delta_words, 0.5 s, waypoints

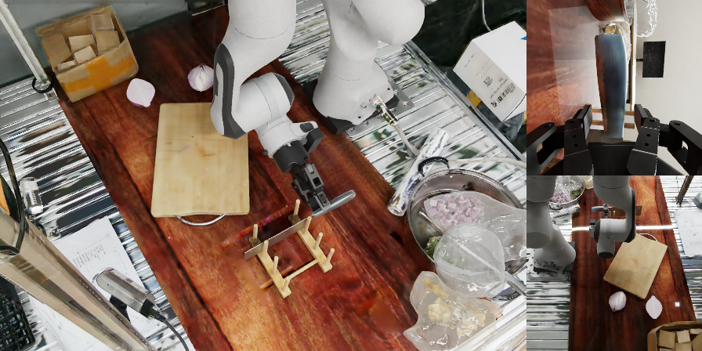R 150 913 425, 49 21 -84, 11 -98 -18, 48. Camera 1000, 2 88 48, 100 -2 0

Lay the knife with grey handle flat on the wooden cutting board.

R left 2 up 20 away 2 tipaway 0 close 48
